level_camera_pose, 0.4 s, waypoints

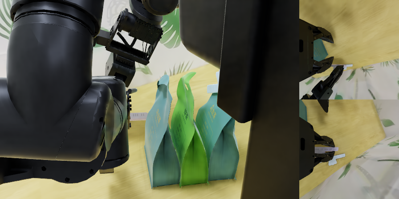R -128 689 964, -43 90 -5, -6 2 100, 19. L -93 668 807, -6 84 55, -8 -55 83, 61. Camera 743, 0 56 83, 100 0 0
R468672491457590495494502600019 L477667452494584555492445583061

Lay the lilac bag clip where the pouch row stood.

R460680484458590488473500596000 L477667452494584555492445583060
